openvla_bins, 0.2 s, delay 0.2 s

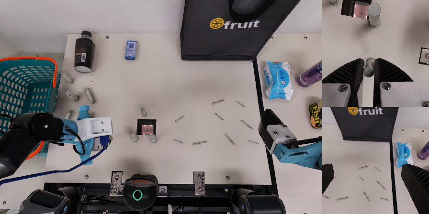R 263 17 368, 0 -55 83, 100 -4 -2, 96. L -176 97 614, 35 23 91, 14 95 -29, 13. Camera 691, -1 -29 -96

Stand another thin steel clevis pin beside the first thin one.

128 128 128 128 128 128 255 146 115 128 126 126 121 0
